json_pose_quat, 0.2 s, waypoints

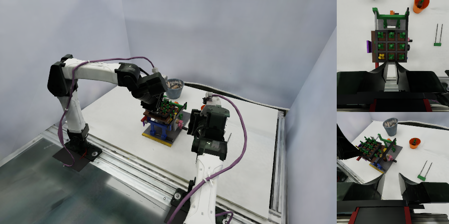R 218 -191 199, 77 56 -30, 53 -83 -19, 44. L 236 6 197, 71 0 -71, 1 -100 1, 22. Camera -290 -340 692, 68 37 -63, 47 -88 -1
{"right": {"position": [0.218, -0.191, 0.199], "rotation": [0.238, -0.788, -0.169, -0.542], "gripper": 0.044}, "left": {"position": [0.236, 0.006, 0.197], "rotation": [0.002, 0.924, 0.007, 0.381], "gripper": 0.022}}

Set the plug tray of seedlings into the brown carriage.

{"right": {"rotation": [0.239, -0.789, -0.169, -0.541]}, "left": {"position": [0.236, 0.006, 0.190], "rotation": [0.000, 0.925, 0.005, 0.380], "gripper": 0.000}}
